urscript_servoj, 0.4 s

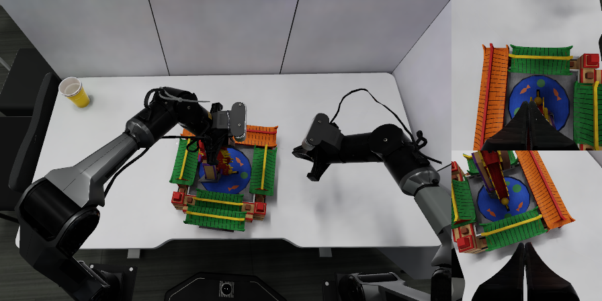R joints 6 81 -53 43 52 -84, 297 -166 206, 28 58 -76, 90 -43 1, 0. L joints -36 104 -89 -21 59 68, 321 1 207, 8 -44 -89, -99 5 -11, 0. Camera 2 -5 852, 42 2 -91, 1 -100 -2
servoj([0.1028, 1.4181, -0.9227, 0.7480, 0.9156, -1.4610]) # right
rq_move(255) # right
servoj([-0.6243, 1.8166, -1.5501, -0.3583, 1.0381, 1.1851]) # left
rq_move(255) # left

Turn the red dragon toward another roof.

servoj([-0.5367, 1.7649, -1.4929, -0.3971, 1.0910, 1.2768]) # left
